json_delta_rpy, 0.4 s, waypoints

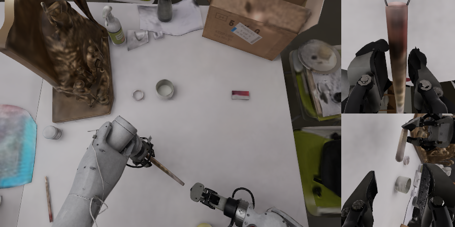R 370 17 187, 35 83 -43, 29 34 90, 46. L 493 180 105, -23 -29 -93, 78 -62 0, 20. Camera 461 99 940, 25 -1 -97, -3 -100 0

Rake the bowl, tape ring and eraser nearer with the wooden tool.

{"right": {"position": {"x": -0.2, "y": 3.1, "z": 0.5}, "rotation": {"roll": -0.4, "pitch": -0.4, "yaw": 0.7}, "grip": 0.37}, "left": {"position": {"x": -1.0, "y": -1.7, "z": 0.7}, "rotation": {"roll": -0.2, "pitch": 0.1, "yaw": 0.2}, "grip": 0.00}}
